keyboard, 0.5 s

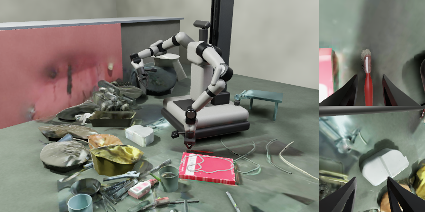R -94 554 1926, 32 91 -26, 19 -34 -92, 41. L 184 826 1549, 3 94 33, 11 -33 94, 32. Camera 876, 0 34 94, 100 0 0

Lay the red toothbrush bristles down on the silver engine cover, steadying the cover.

L> a1 f8 s1 k6 j1
